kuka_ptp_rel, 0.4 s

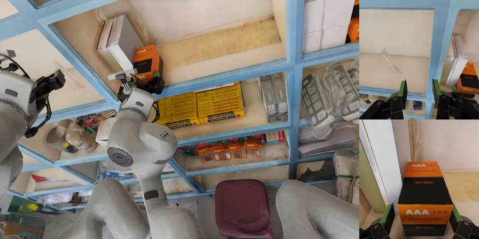R joints -31 -67 71 -126 15 160 48, 402 193 422, 97 9 -22, 10 -100 0, 87. L joints -45 -78 0 -131 52 97 -43, 254 344 627, 88 23 -41, 25 -97 0, 46. Camera -158 -197 1006, 51 34 -79, 10 -94 -33

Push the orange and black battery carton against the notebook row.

R: PTP_REL {A1 6.70, A2 -3.05, A3 -3.61, A4 -2.46, A5 -0.29, A6 -4.68, A7 0.03}
R: GRIP(87.6)
L: GRIP(45.0)
